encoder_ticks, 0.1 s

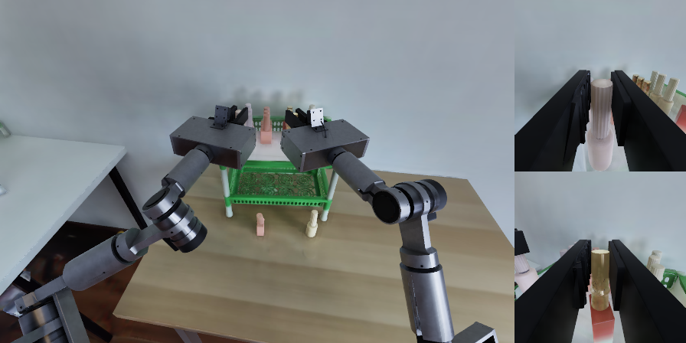R joints 160 -98 -80 -100 -2 49 -4, 792 -89 327, 94 35 -5, 34 -94 -3, 15. L joints 10 89 -49 -87 33 62 -57, 801 40 330, 94 -34 -4, -34 -94 -1, 17. Base. Head 0 42. Camera 290 0 613, 74 0 -67, -1 -100 -1
3874,937,1142,915,2021,2607,1998,15,2167,3063,1493,1061,2427,2751,1398,17,0,0,2048,2048,2525

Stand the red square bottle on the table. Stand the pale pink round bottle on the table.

3856,936,1136,893,2026,2607,1996,12,2183,3063,1499,1036,2438,2753,1398,13,0,0,2048,2048,2525
